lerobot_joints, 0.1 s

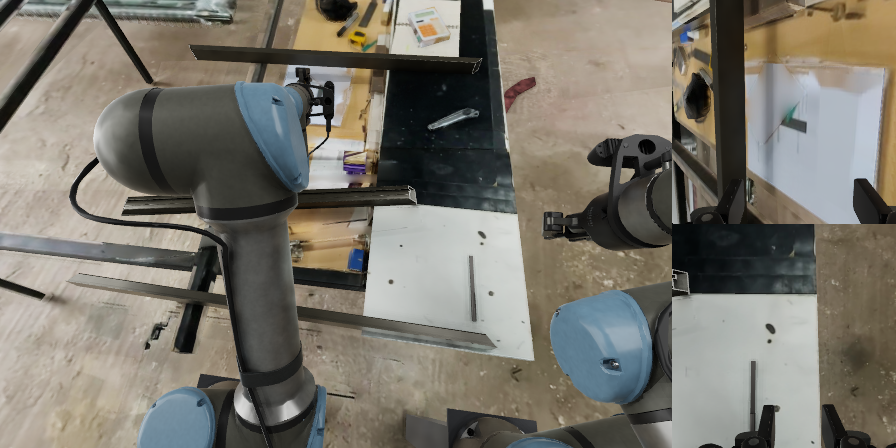R joints -73 -56 -131 -67 87 16, 351 -299 253, 30 1 -95, 0 -100 -1, 34. L joints -81 -134 -100 16 86 94, 811 212 78, 78 2 -63, -63 -2 -78, 73. Camera 75 4 773, 44 10 -89, 12 -99 -5
{"right_j1.pos": -72.6, "right_j2.pos": -55.5, "right_j3.pos": -131.0, "right_j4.pos": -67.3, "right_j5.pos": 86.6, "right_j6.pos": 16.5, "right_grip.pos": 39, "left_j1.pos": -81.4, "left_j2.pos": -133.8, "left_j3.pos": -99.8, "left_j4.pos": 15.5, "left_j5.pos": 85.8, "left_j6.pos": 94.2, "left_grip.pos": 84}

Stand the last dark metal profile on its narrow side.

{"right_j1.pos": -79.4, "right_j2.pos": -53.5, "right_j3.pos": -126.5, "right_j4.pos": -65.9, "right_j5.pos": 87.7, "right_j6.pos": 9.1, "right_grip.pos": 39, "left_j1.pos": -79.6, "left_j2.pos": -126.7, "left_j3.pos": -111.7, "left_j4.pos": 17.4, "left_j5.pos": 85.5, "left_j6.pos": 95.3, "left_grip.pos": 84}
